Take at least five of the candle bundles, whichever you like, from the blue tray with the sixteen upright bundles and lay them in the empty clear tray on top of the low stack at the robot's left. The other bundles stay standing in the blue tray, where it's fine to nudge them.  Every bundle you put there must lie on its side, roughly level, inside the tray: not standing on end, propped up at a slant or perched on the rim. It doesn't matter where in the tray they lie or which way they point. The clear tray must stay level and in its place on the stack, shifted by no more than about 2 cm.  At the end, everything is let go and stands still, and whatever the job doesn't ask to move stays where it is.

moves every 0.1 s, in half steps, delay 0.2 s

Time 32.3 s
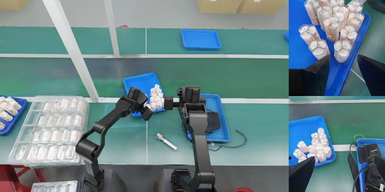C557 R549671358502564577600499498086 L505716372546577543568500427039

hold
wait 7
L510514507
L522524514
L527532520
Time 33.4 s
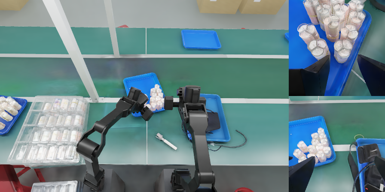C557 R549671358502564577600499498086 L506717372546577543568500427039

L525534521
L518526517
L512518510
L506510506500502500461
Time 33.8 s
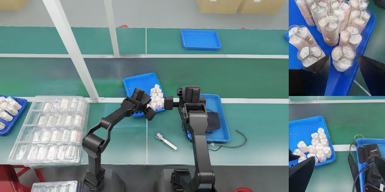C557 R549671358502564577600499498086 L510724376546577543568500427039

L502506504500502500461
L502504501500500500470
L500504500500500500470
L500502500500500500470
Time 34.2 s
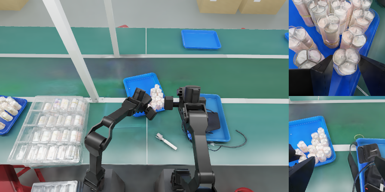C557 R549671358502564577600499498086 L511725377547577543568500427031

hold
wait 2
L500482500
L500462500
L494422501498498499490
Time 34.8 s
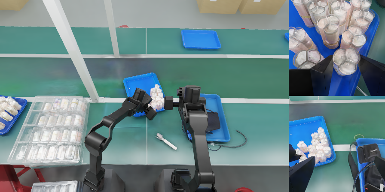C557 R549671358502564577600499498086 L511725377547577543568500427031

L488392500498494496490
L444404501485464483490
L400428503471438471490
L373456500462420463490
